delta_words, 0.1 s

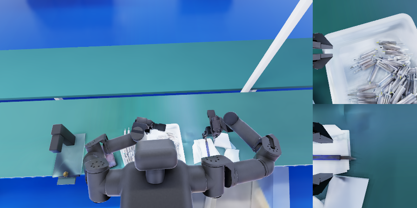R 340 1196 462, -1 100 0, 100 1 4, 58. L -71 1185 508, 9 98 17, -20 19 -96, 9. Camera 1290, -2 85 52, 100 2 0

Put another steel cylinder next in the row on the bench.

R right 0 open 1 L right 31 down 29 near 15 tipnear 2 ccw 18 tipright 1 close 1
